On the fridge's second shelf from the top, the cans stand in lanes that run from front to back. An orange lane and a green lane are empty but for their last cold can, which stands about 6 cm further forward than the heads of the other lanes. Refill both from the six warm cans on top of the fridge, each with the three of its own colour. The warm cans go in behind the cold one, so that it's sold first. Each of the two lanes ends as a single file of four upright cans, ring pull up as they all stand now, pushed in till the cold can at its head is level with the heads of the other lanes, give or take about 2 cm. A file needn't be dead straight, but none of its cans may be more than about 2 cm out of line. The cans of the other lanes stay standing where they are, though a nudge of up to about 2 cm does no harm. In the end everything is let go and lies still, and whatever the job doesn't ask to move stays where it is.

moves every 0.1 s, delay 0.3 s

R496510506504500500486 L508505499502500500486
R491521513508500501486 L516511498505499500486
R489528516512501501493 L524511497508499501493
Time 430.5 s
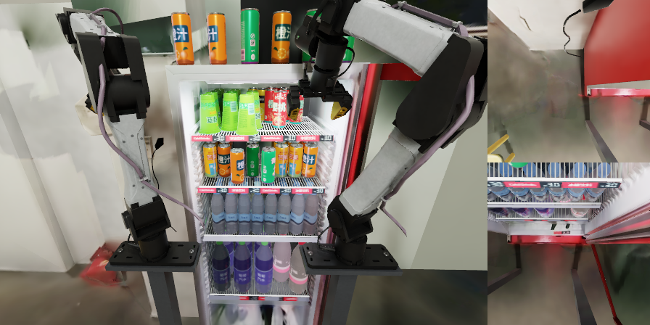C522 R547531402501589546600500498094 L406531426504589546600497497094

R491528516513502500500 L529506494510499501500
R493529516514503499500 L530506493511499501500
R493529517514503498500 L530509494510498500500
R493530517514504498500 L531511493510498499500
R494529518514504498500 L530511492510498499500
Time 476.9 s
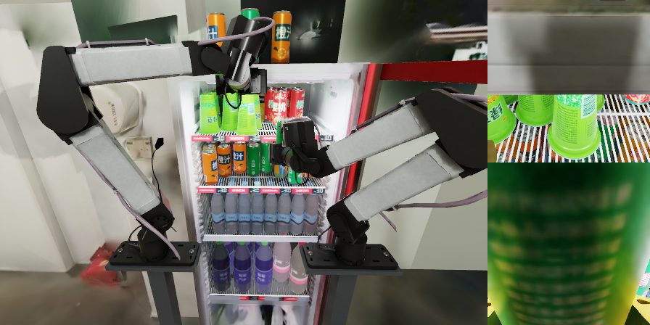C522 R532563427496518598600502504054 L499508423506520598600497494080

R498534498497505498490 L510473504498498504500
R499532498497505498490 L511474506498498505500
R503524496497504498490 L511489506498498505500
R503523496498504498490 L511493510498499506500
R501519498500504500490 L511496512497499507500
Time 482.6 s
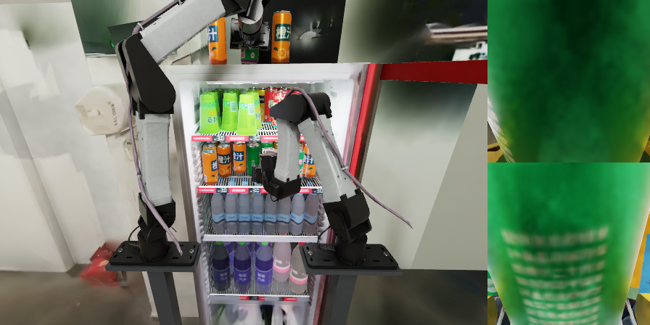C522 R522596457503520598600503497071 L505482443504527596600507494055

R504499497499501499465 L488486470504496495490
R503499500499501500465 L483487468504496495490
R503499508499500500483 L479488467504495494490
R503499516 L477490467505495494490
R501499524 L478494469505494494490
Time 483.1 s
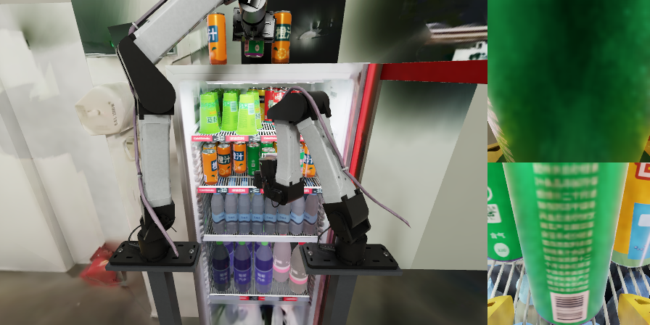C522 R522596451503520598600501497053 L508479434507526596599507491055

R501500528 L480498472504494495490
R500503529498498499500 L481502476504494495490
R500505530498497498500 L482506478504494496490
R500507529497497498500 L482508482504494496490
R500508529497497497500 L482509484504494495490
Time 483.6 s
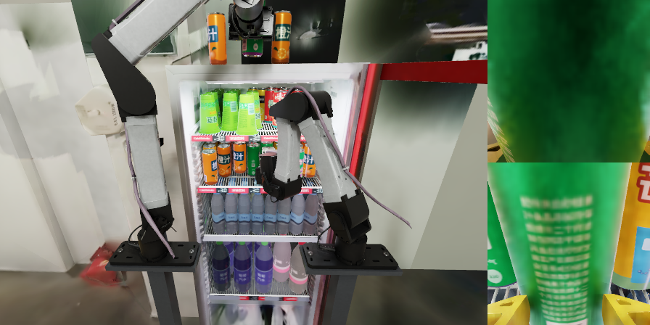C522 R523594457504519598600503495037 L506480422510525596599505489055

R500508529497497497493 L481511489504494494490
R500509530497496497493 L482513491505494494490
R500509524497496497489 L482516493505494495490
R500508518497496497492 L483518494505494497490
R500508511497497497495 L484520496504494497490
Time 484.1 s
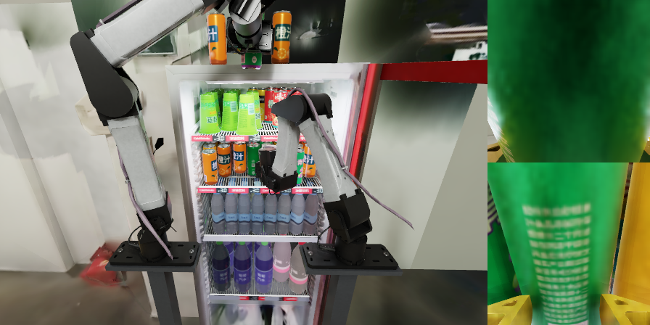C522 R523594468505518598600504494032 L505488416510526596599505489055

R500508506497497497500 L484521497504494498490
R500508491497497497500 L484522498504495497490
R500507476497497497500 L483522498505495497490
R500507463496497497500 L482522498504495498490
R498503457496498497500 L482523499504494499490
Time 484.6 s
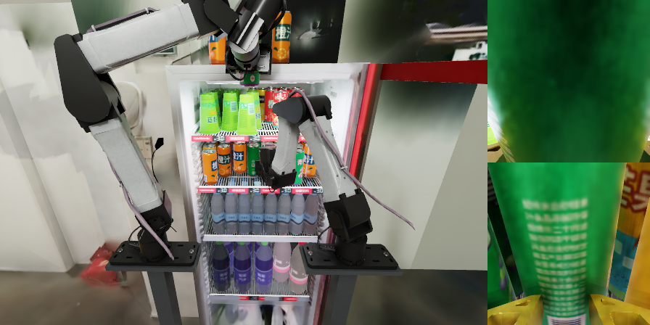C522 R523593473505518598600504495023 L504499415509525596599504490055

R498494458 L483524500504494499490
R500493459 L482525500504495500490
R505490461499501500540 L481525499504495500490
R509484464498501500540 L480523499504495500490
R511474468499501500536 L480523500504495500490
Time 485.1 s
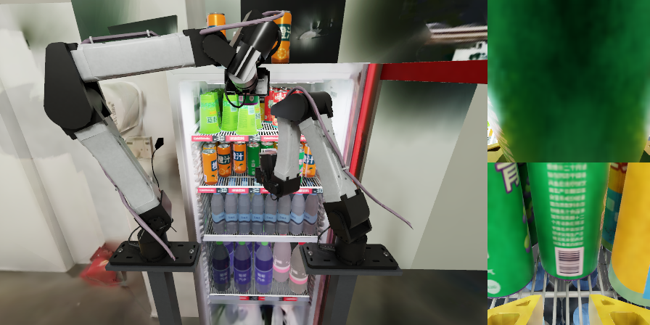C522 R522595458502520598600501498023 L503512415510524597599502490055

R512470471499501500518 L480524501504495500490
R513469474499500500508 L479525501503495500490
R514467476 L480525501503496501490
R514466479 L481524501502496500490
R514466481 L482524501502497500490
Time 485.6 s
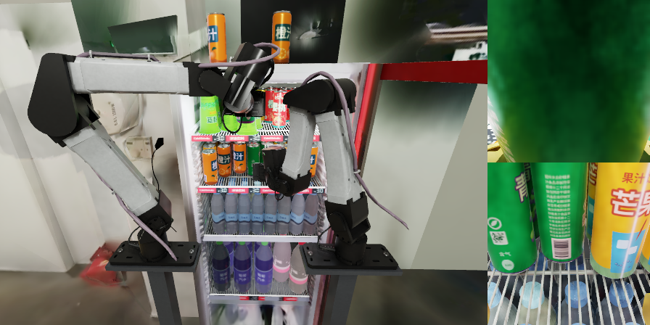C522 R524585445502521598600501497079 L500524415509522597599501490055

R514466483 L483525502
R514467485 L484526502501498500490
R513466488 L486527502
R511461492499500501500 L488528503501499500490
R508454496 L490528504
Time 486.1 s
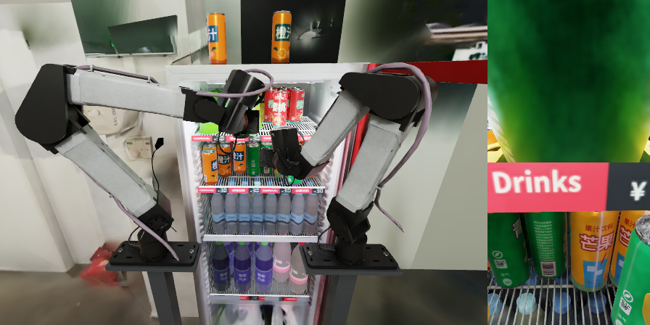C522 R530569437503521598600501497079 L496536416508522597600501491055

R507450497 L491529505500499501490
R505451496500499502500 L496529507
R504453495 L500531509
R502453494499499502500 L504534510
R500453492498499503500 L504534511499498503490
